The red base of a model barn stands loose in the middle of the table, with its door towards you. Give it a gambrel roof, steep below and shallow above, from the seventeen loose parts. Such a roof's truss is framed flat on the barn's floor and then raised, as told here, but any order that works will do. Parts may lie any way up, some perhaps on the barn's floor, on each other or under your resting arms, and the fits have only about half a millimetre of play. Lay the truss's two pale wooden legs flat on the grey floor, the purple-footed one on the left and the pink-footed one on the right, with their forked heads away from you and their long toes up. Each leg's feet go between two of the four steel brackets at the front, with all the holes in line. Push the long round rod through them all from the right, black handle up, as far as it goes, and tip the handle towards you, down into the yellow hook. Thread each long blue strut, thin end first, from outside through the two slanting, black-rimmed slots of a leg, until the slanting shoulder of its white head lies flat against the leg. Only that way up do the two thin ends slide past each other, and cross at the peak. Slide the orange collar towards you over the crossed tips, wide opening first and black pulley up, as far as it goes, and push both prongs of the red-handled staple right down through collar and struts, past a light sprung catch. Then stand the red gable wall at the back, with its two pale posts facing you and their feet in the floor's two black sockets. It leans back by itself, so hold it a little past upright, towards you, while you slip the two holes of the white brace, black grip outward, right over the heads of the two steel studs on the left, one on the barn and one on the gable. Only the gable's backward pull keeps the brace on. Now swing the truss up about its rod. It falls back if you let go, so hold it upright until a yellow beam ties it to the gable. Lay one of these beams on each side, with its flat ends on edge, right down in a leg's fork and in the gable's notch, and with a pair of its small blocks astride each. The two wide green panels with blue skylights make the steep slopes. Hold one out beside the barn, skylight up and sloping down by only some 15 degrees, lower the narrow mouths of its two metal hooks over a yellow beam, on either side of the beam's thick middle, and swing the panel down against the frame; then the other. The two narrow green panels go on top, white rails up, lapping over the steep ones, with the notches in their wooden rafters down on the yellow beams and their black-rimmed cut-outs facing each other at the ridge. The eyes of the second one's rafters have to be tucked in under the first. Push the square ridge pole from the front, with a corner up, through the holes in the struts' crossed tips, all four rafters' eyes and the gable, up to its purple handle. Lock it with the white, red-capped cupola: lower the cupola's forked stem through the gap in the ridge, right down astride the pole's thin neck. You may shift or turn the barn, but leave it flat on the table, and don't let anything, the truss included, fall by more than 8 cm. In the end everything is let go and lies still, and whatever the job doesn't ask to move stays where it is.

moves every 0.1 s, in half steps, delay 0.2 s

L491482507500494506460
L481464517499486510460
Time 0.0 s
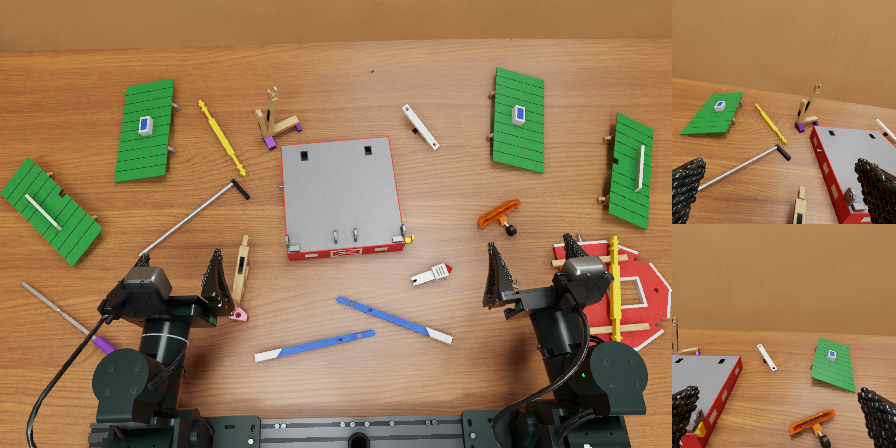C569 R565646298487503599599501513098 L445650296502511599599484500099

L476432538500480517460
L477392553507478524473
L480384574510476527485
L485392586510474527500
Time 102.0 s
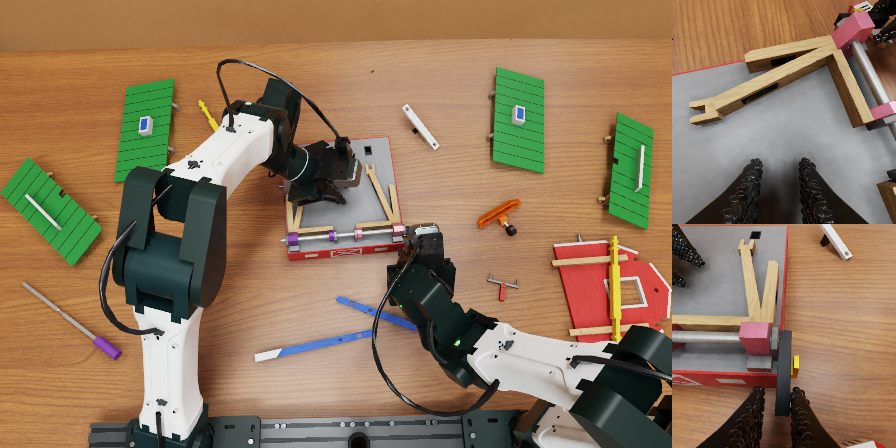C569 R530685307490558581599500513015 L503685333569571488484500401023

R509498503 L477582469485500518500
R508484490503506503500 L483564475487500512500
R509470475505508504500 L490546481491500507500
R508460458504502501500 L495528490494500504500
R506454453504498501500 L499510497497500501500
R510472459498488493500 L500492500500500500500
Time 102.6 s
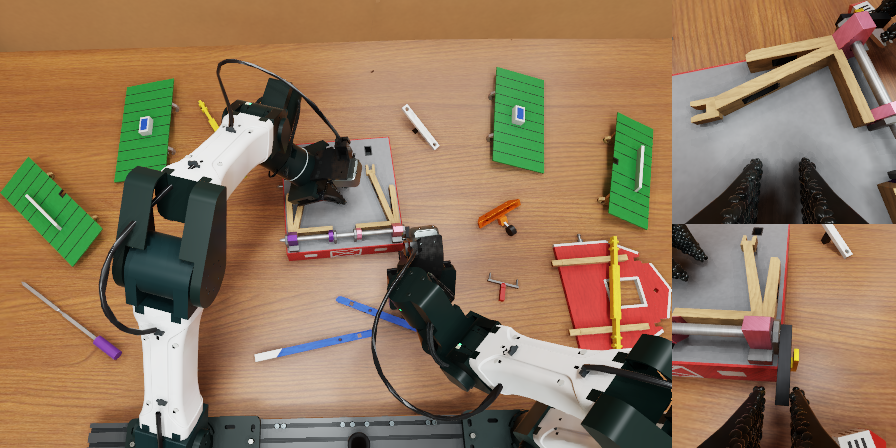C569 R529682303489559580599498516015 L503685333569571488484500401023

R517490470493480485500 L501474503
R534506480488476473500 L501458504
R543508486489474466500 L501446504
R548506489490474467520 L501458504
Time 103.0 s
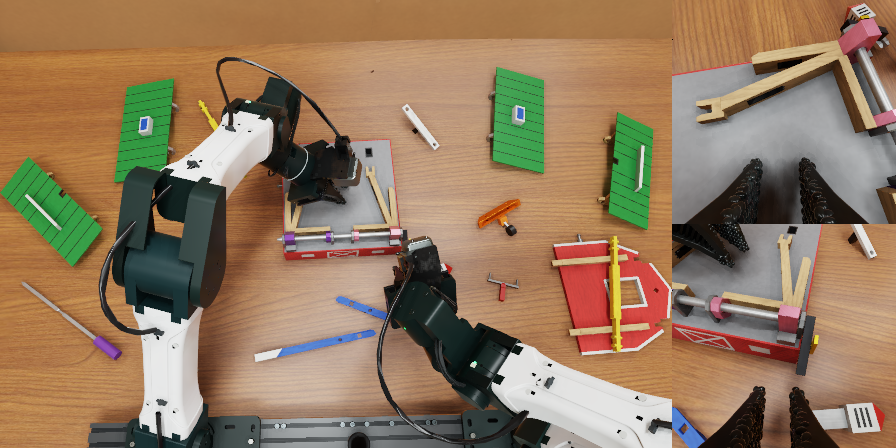C569 R526680296478565573595496532014 L503683333569572487484498401023

R546500491492474468520 L502466507507500498500
R544498490494472470510 L502476505507500498500
R539496491495472473500 L501480503
R538496488495470473500 L501482503
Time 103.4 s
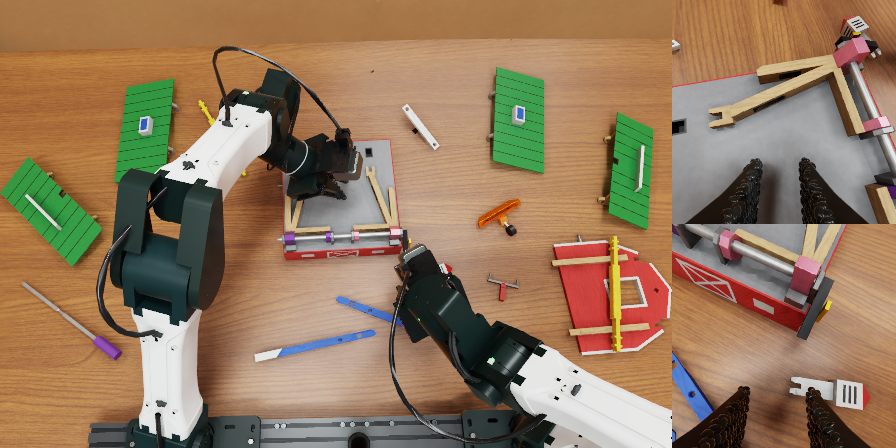C569 R531683291475577558584487553034 L503680333569572487484498401023

R539498486495470473500 L501482503
R540498482494470475500 L499484502
R541498480492470476500 L500490500
R541498479492468476500
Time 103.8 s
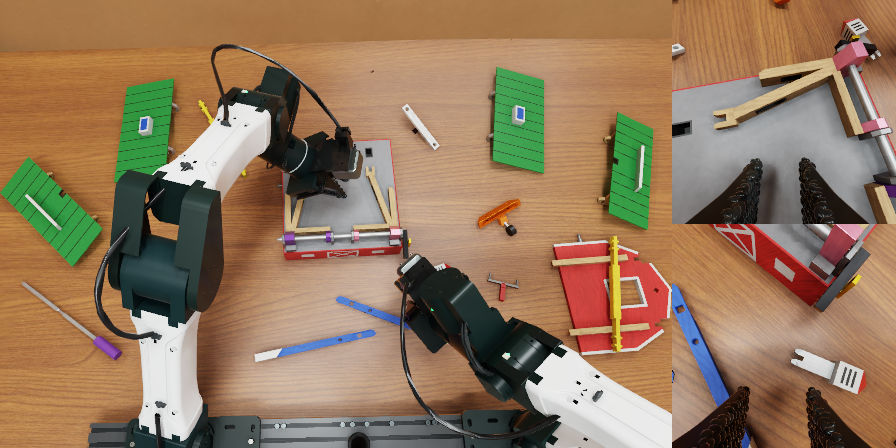C569 R534684286474584547571484569034 L503678333569571489484500401023

R541498479493468478500
R543498473490466480500 L499504497
R544498471490468480500 L499504497
R534496487497478484500 L499504497
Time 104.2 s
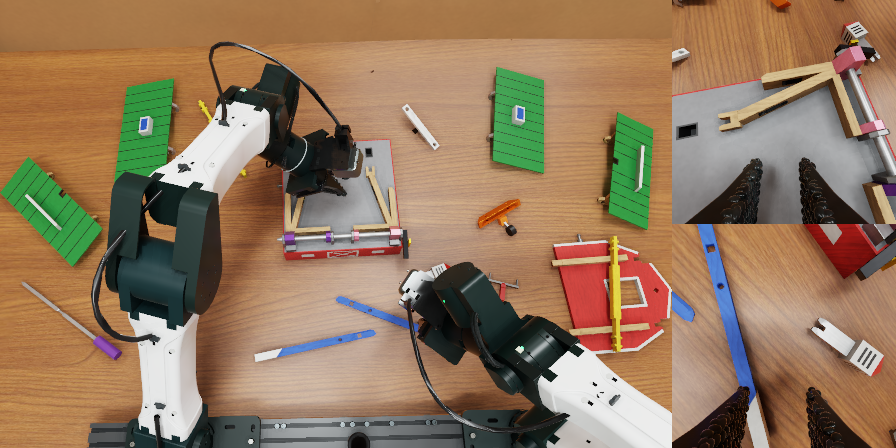C569 R538685279473591530553488584034 L503677334569571489484501401023

R533496490500484487500 L499504497
R537498490498490487500 L499504497
R541500487496492486500 L499504497
R537500492498496487500 L499504497
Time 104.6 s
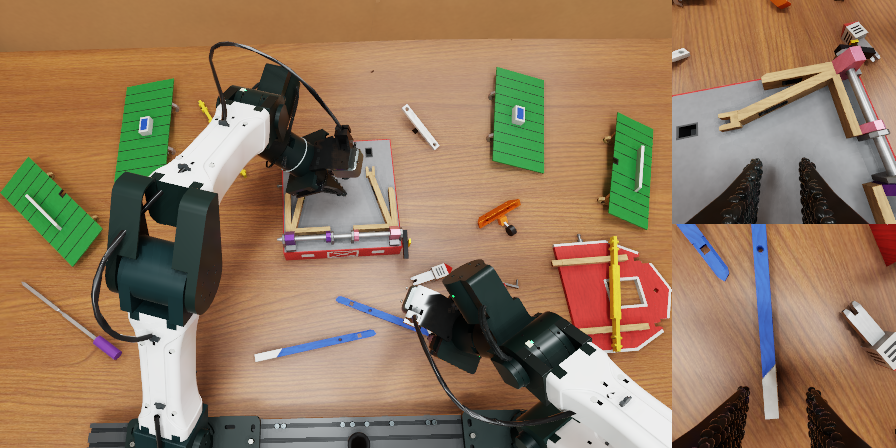C569 R540685274472594519539493592034 L503677334569571489484501401023

R532500501502500488500 L499504497
R533500503504504489500 L499504497
R535500502503506486500 L499504497
R539502499501508485500 L499504497
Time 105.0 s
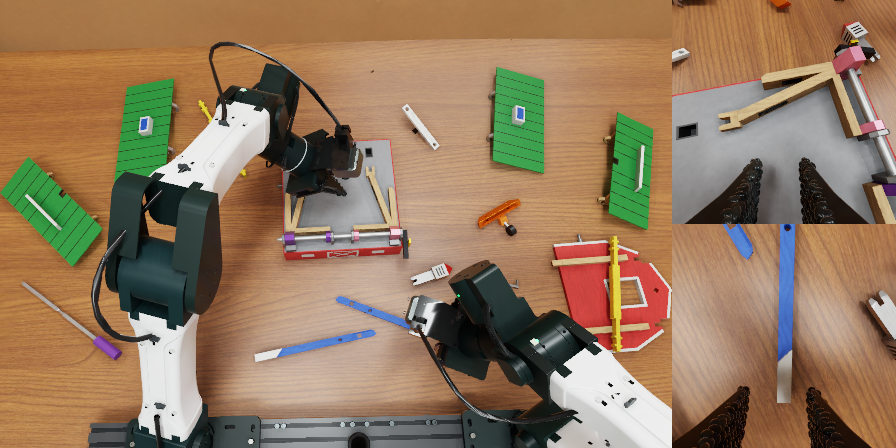C569 R541685271472595514533496594034 L503677334569571489484501401023

R539502499501508485500
R538502501501510485500
R534500506505510487500
R530500511506510489500
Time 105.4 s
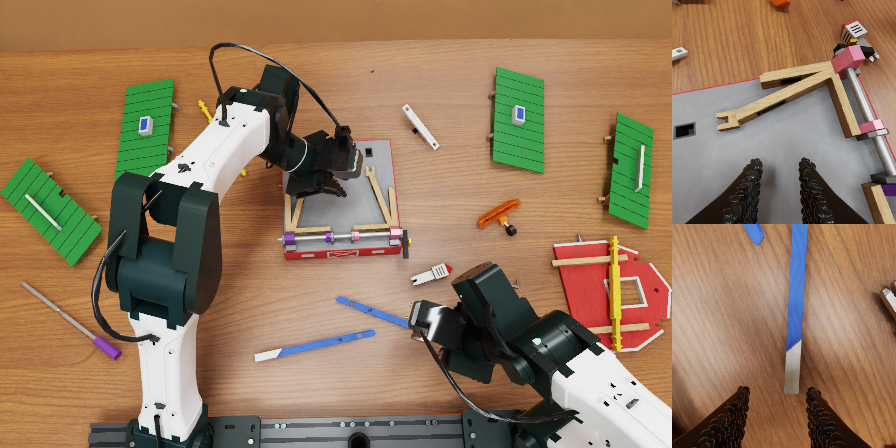C569 R543686269474596510531498595034 L503678333569571489484500401023

R530500511506512489500
R530500511504512489500
R530500511505512487500
R526500511506510489500
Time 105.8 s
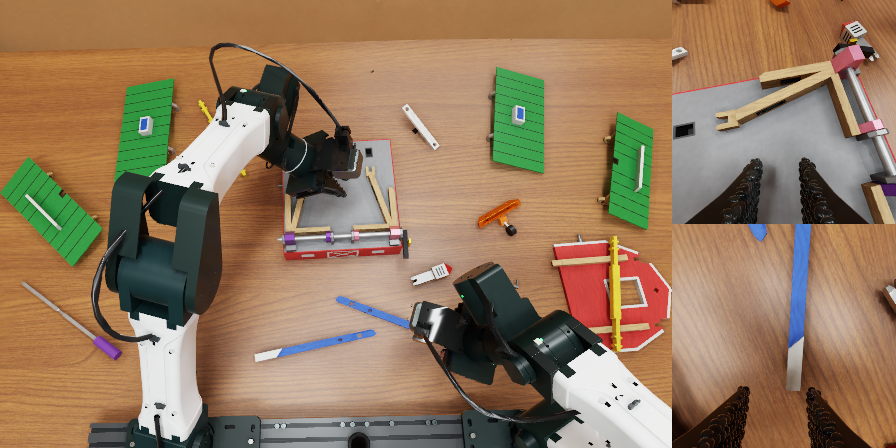C569 R543686268474596510531499595034 L503678333569571489484500401023

R520502509506508489500
R514502507505506493500
R510504501502504494500
R506504500
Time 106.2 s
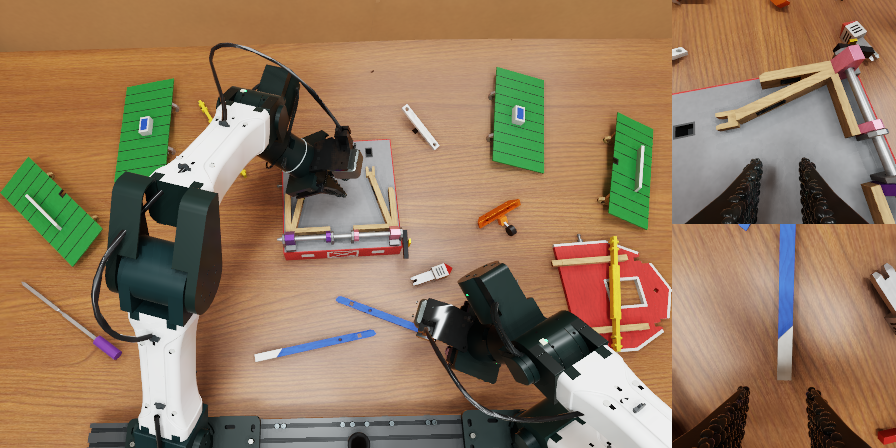C569 R546685270478597513534494594034 L503678333569571489484500401023

R503504497
R501504496
R501504496
R499504496
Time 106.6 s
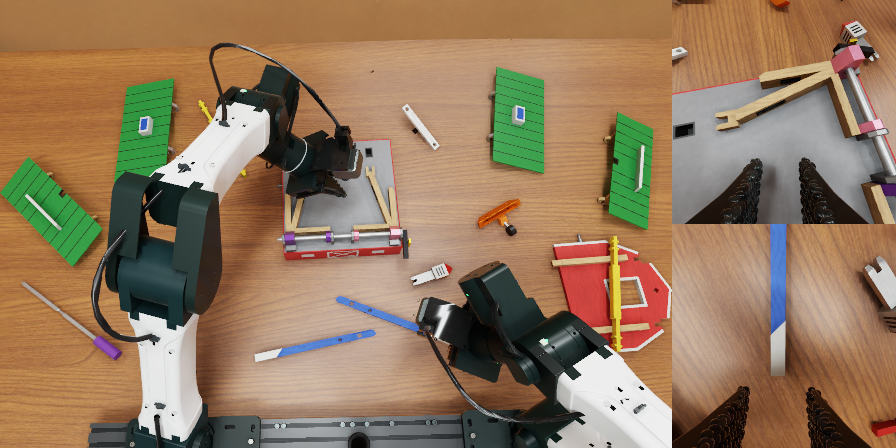C569 R546685270480597514535493593034 L503678333569571489484500401023

R499504496
R499504496
R501504496
R501504496
R499502496
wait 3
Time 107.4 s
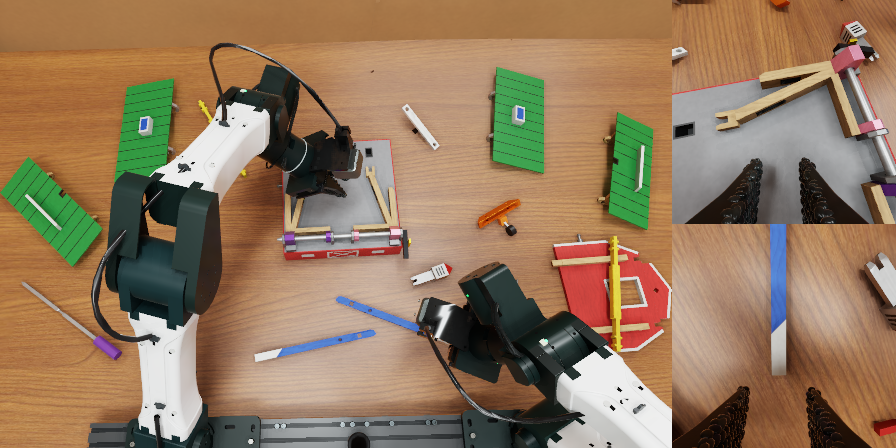C569 R546686270480597514535494593034 L503678333569571489484500401023

R497512497497498501500
R494524498
R491530501
R491530501
R492528499
R490524499
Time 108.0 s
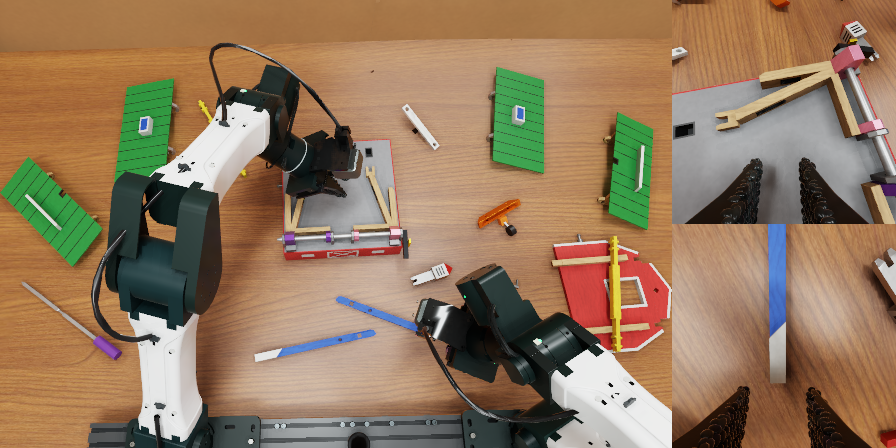C569 R546689271480597514535494593034 L503678333569571489484500401023

R492516497
R492514499
R494516500
R494516498
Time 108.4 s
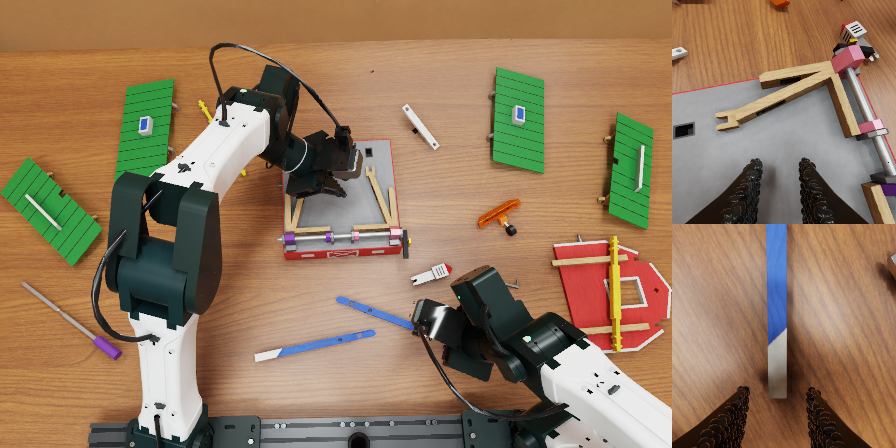C569 R546692271480597514536494593034 L503678333569571489484500401023

R494516498
R491516501
R491514501
R492510497
